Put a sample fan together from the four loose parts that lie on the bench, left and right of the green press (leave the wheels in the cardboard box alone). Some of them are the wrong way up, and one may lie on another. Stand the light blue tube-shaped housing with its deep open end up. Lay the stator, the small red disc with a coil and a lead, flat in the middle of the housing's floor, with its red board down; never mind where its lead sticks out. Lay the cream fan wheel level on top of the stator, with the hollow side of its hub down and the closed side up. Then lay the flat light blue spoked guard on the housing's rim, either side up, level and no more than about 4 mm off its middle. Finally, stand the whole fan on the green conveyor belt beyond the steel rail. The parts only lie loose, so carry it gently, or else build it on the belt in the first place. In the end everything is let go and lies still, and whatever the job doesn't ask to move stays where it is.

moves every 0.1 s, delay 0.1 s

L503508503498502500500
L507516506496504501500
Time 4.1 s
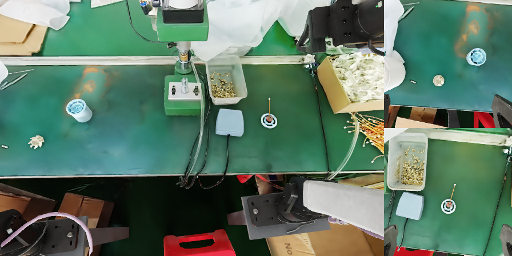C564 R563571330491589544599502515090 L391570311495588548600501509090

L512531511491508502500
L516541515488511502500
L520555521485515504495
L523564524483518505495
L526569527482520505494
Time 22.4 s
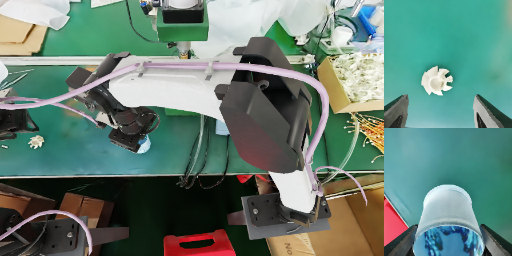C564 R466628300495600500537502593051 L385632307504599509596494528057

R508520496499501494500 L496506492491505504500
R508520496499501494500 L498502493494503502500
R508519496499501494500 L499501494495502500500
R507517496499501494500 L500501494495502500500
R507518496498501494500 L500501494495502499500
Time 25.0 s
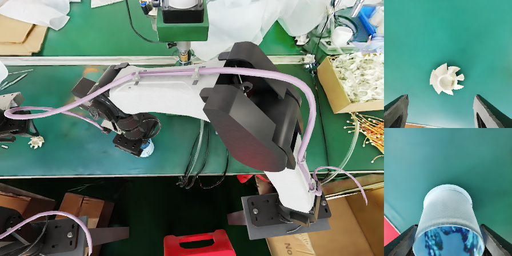C564 R468634299499600499538501593052 L384635305500600500597500524057

R502501499
R502501499
R502501500500500499525
R502501500500500499525
R496500502501500502515
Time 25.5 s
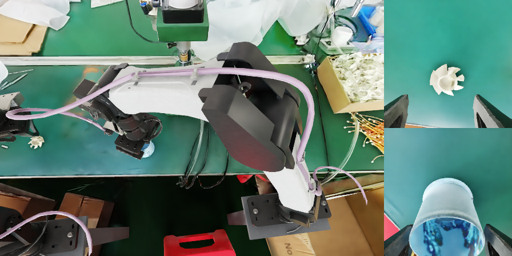C564 R470635298504600497538501592068 L384635305500600500597500524057

R488496505503500506500
R485494506504500508500
R486494506503500507500
R488494505503499506500
R491493504502499505500
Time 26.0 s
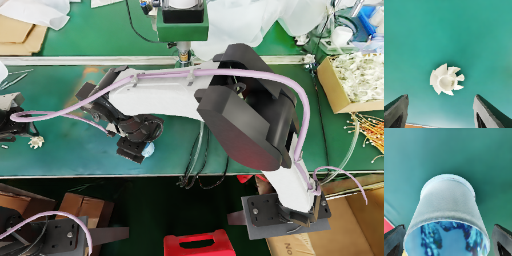C564 R470636298505600497538501592075 L384635305500600500597500524057

R494490503502499504500
R496486502501499503500
R498476501
R498467501
R498457501
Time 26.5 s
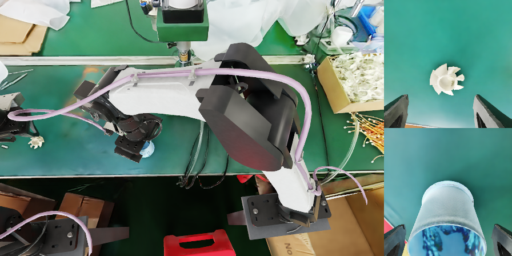C564 R469635299502600498538501592075 L384635305500600500597500524057

R499452500
R516457501500502500500
R532465503500504499500
R554469504499508498500
R567472507499511497500
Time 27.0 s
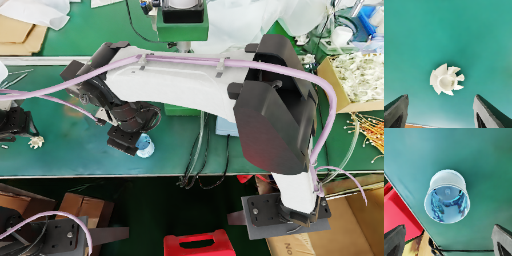C564 R471621299498600499539501592075 L384635305500600500597500524057

R576477504499513497495
R578481499499513498495
R580489492499513498494
R579494490500513499494
R577497497500513499494
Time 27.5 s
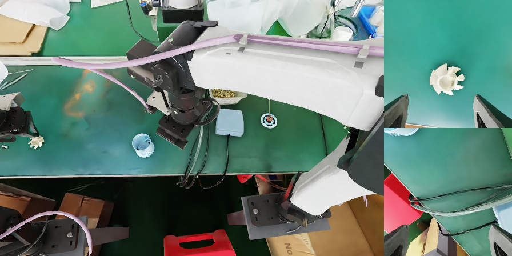C564 R501613299500600499554501584069 L384635305500600500597500524057

R575499505500513500494
R571501521500512500494
R570504529499510499494
R567507535499508498494
R566509536498506498494
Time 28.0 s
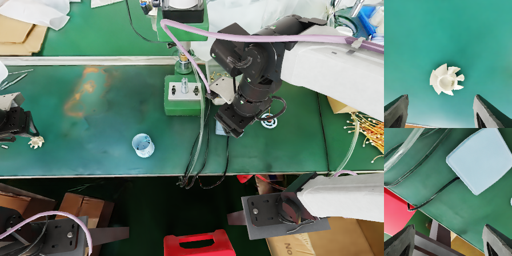C564 R531613306499600500574501568058 L384635305500600500597500524057

R564513537499504499494
R563517538498504499494
R552526534499503500494
R542532531500502500494
R526534525502501500494
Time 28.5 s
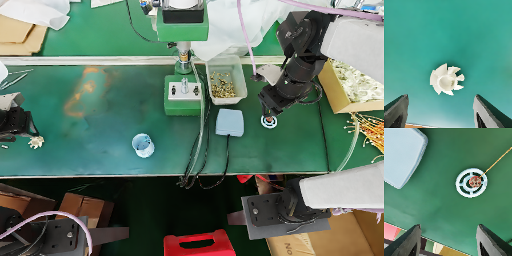C564 R557619320500600498585501553047 L384635305500600500597500524057

R516538516501501500494
R509535509500501500494
R507529507500501500494
R505518506501501501494
R504510504
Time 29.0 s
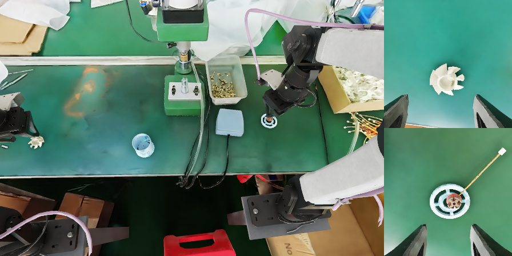C564 R562632326500600499586500550035 L384635305500600500597500524057

R502506501
R502505499
R501505497
R501505496497499500500
R501505496497499500500
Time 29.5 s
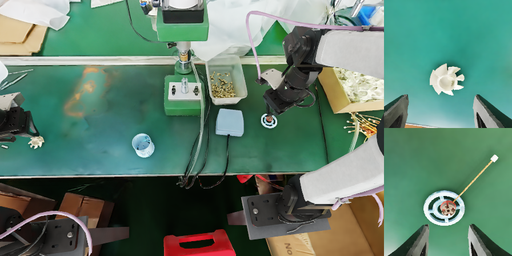C564 R563632327500600501587499550034 L384635305500600500597500524057

R500504496
R500502497
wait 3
R501506499
R502512499
R502512499
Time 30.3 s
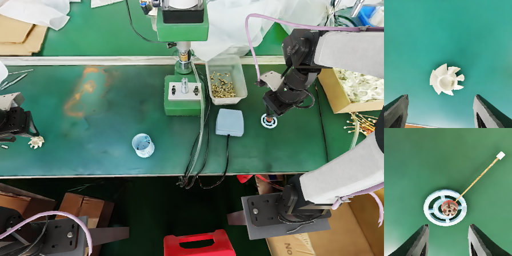C564 R563634326500600499586501551034 L384635305500600500597500524057

R501512502
R500509505
R500509506
R500507505
R500507505
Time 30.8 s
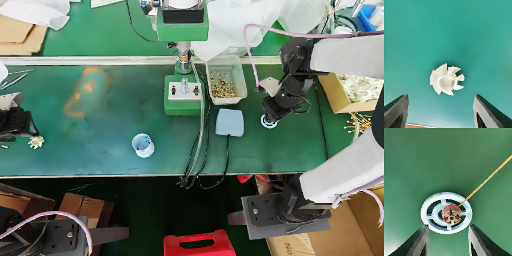C564 R564639325500600497586501551034 L384635305500600500597500524057

R500507505
R500506504
R500505504
R500503505
R500502504
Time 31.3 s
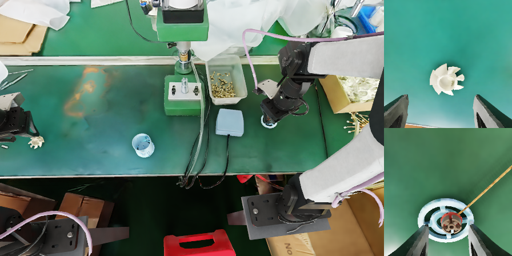C564 R564641325500600497586501551034 L384635305500600500597500523057

R500501504
R500501503
R500501503
R500500503
R500500502
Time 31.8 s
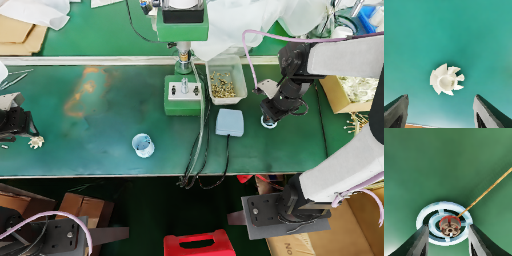C564 R564642325500600498586501551034 L384635305500600500597500523057

hold
hold
hold
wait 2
R500500500500500501495
R500500500500500501495
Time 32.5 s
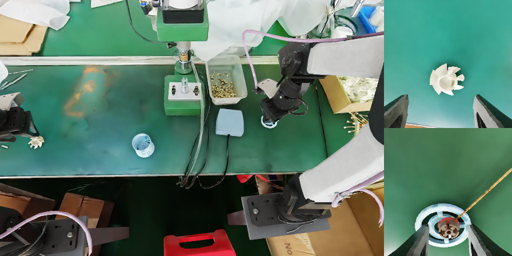C564 R564642326500600499586500551032 L384635305500600500597500523057

R500500500500500501494
R499500500500500500494
R499500500500500500494
R499500500500500500494
R499500500500500500494
